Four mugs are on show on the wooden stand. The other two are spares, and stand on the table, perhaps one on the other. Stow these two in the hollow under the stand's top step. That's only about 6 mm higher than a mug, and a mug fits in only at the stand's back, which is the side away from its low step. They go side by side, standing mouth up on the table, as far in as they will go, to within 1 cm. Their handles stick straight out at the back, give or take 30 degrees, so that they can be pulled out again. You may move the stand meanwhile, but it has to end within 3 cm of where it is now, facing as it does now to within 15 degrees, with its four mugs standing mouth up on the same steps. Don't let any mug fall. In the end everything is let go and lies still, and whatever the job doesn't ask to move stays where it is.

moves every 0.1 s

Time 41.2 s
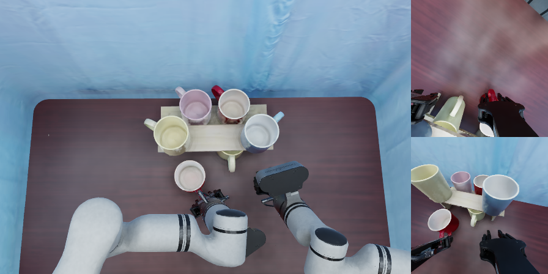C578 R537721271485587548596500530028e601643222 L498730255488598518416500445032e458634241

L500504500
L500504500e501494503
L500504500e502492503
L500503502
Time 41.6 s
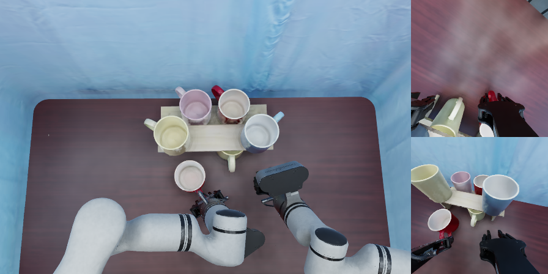C578 R537721271485587548596500530028e601643222 L498731255488598518416499446032e459633242

L500503502
L500504501
L500504500
L500504500
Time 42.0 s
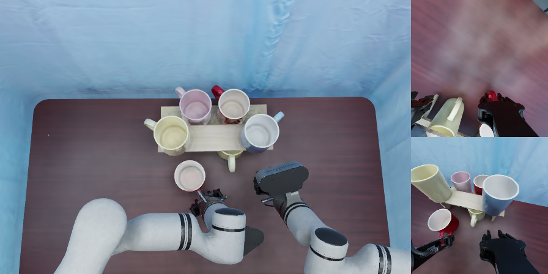C578 R537721271485587548596500530028e601643222 L498733255488598518416500445032e459633241

L500504500e502494502
L500504500e502493502
L501501502
hold
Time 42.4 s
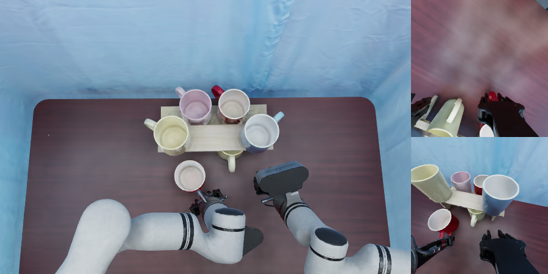C578 R537721271485587548596500530028e601643222 L498734256488598518416500446032e460632242

hold
hold
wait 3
L500499501500500500468
L500499501500500500468
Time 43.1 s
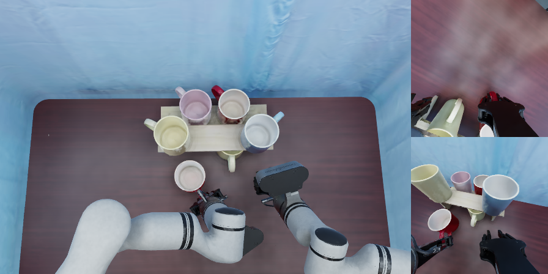C578 R537721271485587548596500530028e601643222 L498734256488598518416500445017e460631242

L500500500500500500481
L500500500500500500487
L500500500500500500487
L500500500500500500487
L503499505500506500490
L507499509500512500490
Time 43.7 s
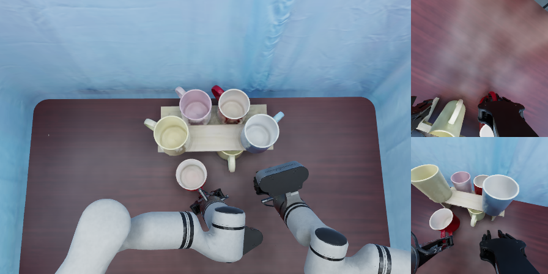C578 R537721271485587548596500530028e601643222 L498734256488598518414499449014e460631242

L506499513500513499490
L502499514500512500490
L497500515500510500490
L496500514500509500490
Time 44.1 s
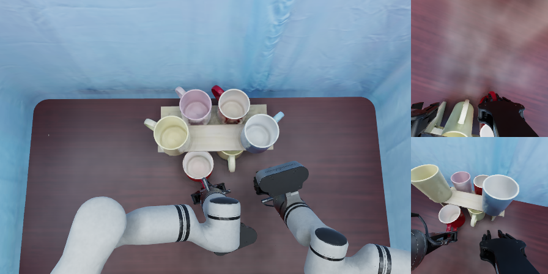C578 R537721271485587548596500530028e601643222 L500733262493598520405499468014e458630243

L495500514500508500490
L495500512500507500490
L495500508500504500490
L496500508500504500490
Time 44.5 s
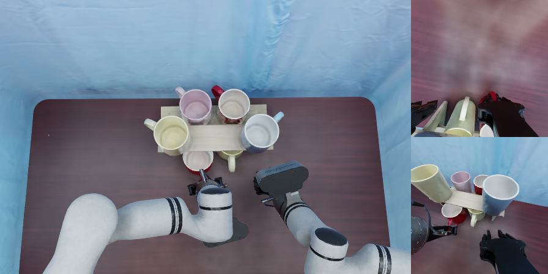C578 R537721271485587548596500530028e601643222 L498733266495598520403499477014e456629244

L496500508500505500490
L495500509500505500490
L497500506
L497500505501502500490
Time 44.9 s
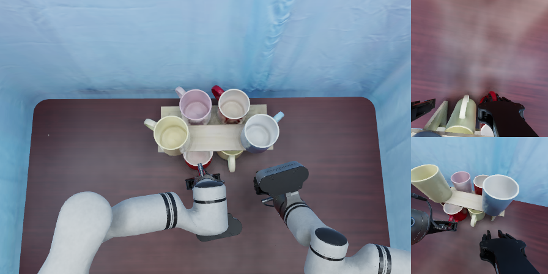C578 R537721271485587548596500530028e601643222 L497733269496598520401499483014e454629245

L497501505500503500490
L497500507500504500490
L498500506
L498500505500502500490
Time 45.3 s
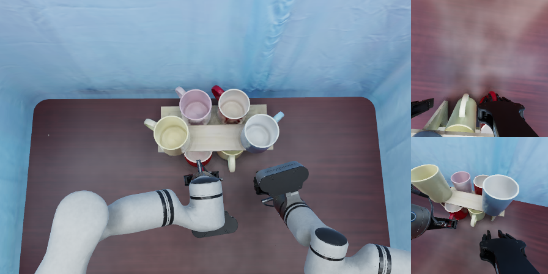C578 R537721271485587548596500530028e601643222 L496733271497598521401499488014e453628245

L498500504500503500490
L498500504
L498500504500502500490
L498500504
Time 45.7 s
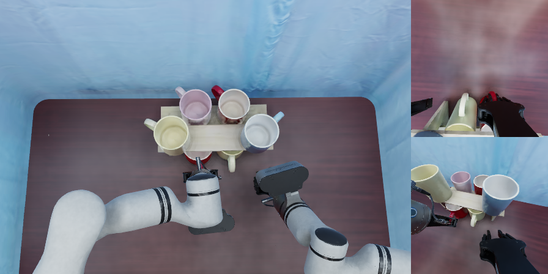C578 R537721271485587548596500530028e601643222 L496733273497598521400499491014e452628245

L498500504500502500490
L498500504
L498500504500501500490
L498500504500502500490
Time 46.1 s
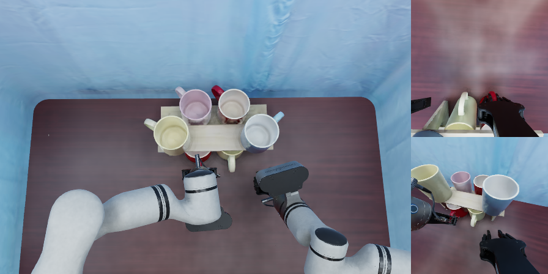C578 R537721271485587548596500530028e601643222 L495733274498598521400499494014e451628245

L498500504e495504499
L498500504501502500490e495504499
L498501504
L499501503500503500490
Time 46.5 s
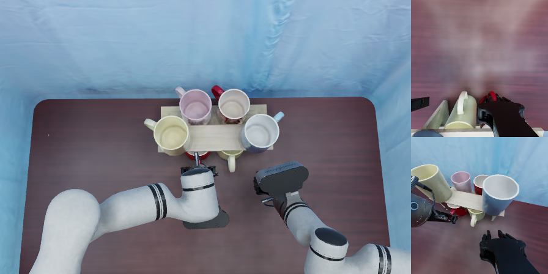C578 R537721271485587548596500530028e601643222 L494733276498598521400499497014e450629245

L499500502
hold
hold
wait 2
L500500501500499500516
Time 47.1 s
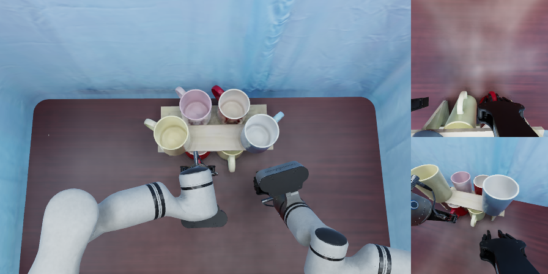C578 R537721271485587548596500530028e601643222 L494733276499598521400499498015e450629245

L500500501500499500516
L500500500500500500513
hold
hold
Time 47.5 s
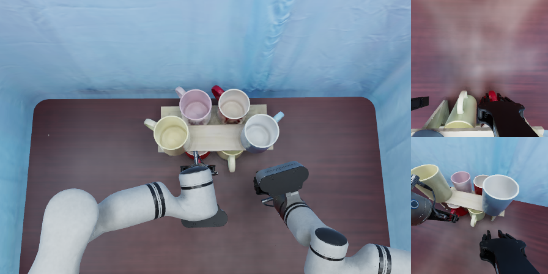C578 R537721271485587548596500530028e601643222 L494733276499598521400499498029e450628245

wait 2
L500487497
L500473494
L500467495
L499467495
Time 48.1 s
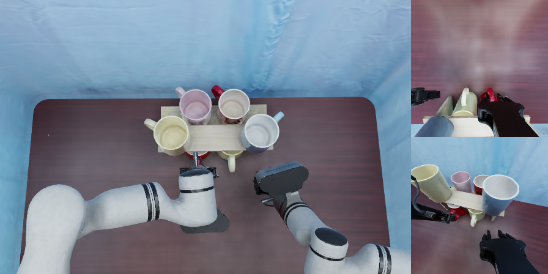C578 R537721271485587548596500530028e601643222 L495723273499598521400499498029e447623247

L499481497
L499494500
hold
hold
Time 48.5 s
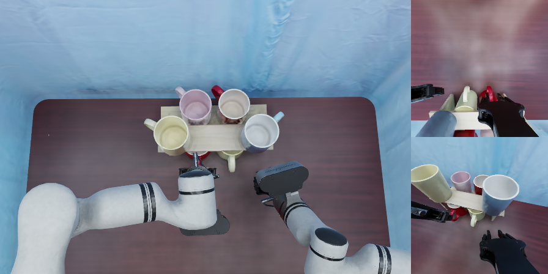C578 R537721271485587548596500530028e601643222 L494720273499598521400499498029e447621248

hold
hold
hold
hold
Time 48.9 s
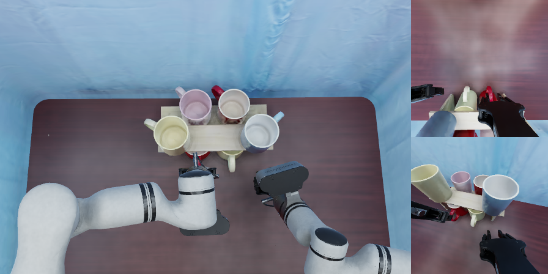C578 R537721271485587548596500530028e601643222 L494720273499598521400499498029e447621248

hold
hold
hold
hold
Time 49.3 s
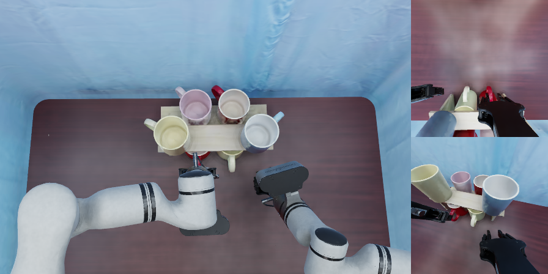C578 R537721271485587548596500530028e601643222 L494720273499598521400499498029e447621248

hold
hold
hold
hold
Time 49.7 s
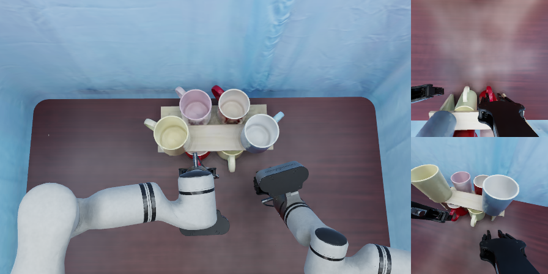C578 R537721271485587548596500530028e601643222 L494720273499598521400499498029e447621248

done
